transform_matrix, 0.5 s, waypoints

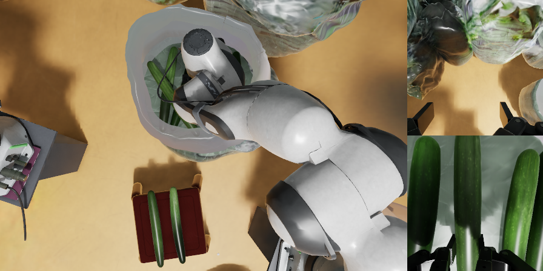R 377 -9 408, -4 -14 -99, 34 -93 12, 32. L 350 536 888, 46 2 -89, 2 -100 -2, 88. Camera 169 -14 1431, 5 -4 -100, 35 -94 6
right matrix: 0.940 0.339 -0.043 0.377 0.330 -0.933 -0.144 -0.009 -0.089 0.121 -0.989 0.408; gripper: 0.032
left matrix: 0.888 0.015 0.459 0.350 0.005 -1.000 0.024 0.536 0.459 -0.019 -0.888 0.888; gripper: 0.088

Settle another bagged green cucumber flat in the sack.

right matrix: 0.942 0.332 -0.042 0.376 0.323 -0.936 -0.142 -0.010 -0.086 0.120 -0.989 0.424; gripper: 0.000
